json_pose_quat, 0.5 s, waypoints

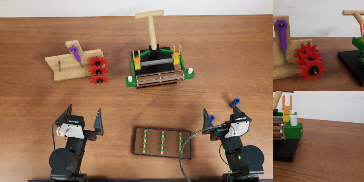R 242 -218 165, 98 15 -10, 15 -99 1, 93. L 240 219 185, 99 -15 -5, -14 -99 3, 93. Camera 25 41 881, 37 2 -93, 0 -100 -2
{"right": {"position": [0.242, -0.218, 0.165], "rotation": [0.048, -0.739, -0.059, -0.670], "gripper": 0.093}, "left": {"position": [0.240, 0.219, 0.185], "rotation": [0.061, 0.724, -0.042, 0.686], "gripper": 0.093}}

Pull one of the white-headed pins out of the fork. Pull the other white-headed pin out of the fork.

{"right": {"position": [0.276, -0.199, 0.171], "rotation": [0.077, -0.748, -0.095, -0.653], "gripper": 0.072}, "left": {"position": [0.255, 0.184, 0.185], "rotation": [0.056, 0.738, -0.045, 0.670], "gripper": 0.072}}
